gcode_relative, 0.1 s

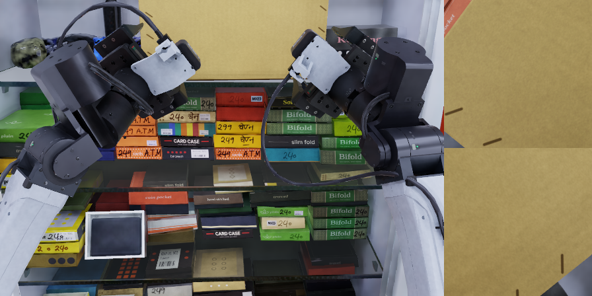R 244 -149 693, 89 32 32, -8 -58 81, 92. L 215 103 701, 89 -27 37, 15 -59 -79, 93. Camera -477 -9 799, 94 2 -34, 2 -100 0

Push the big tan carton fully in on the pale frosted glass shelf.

T1 G91 G1 X-1.7 Y-0.5 Z0.2 A0.0 B-0.1 C0.1 S92.2
T2 G91 G1 X-1.6 Y-0.4 Z-1.0 A0.0 B0.0 C0.0 S92.4
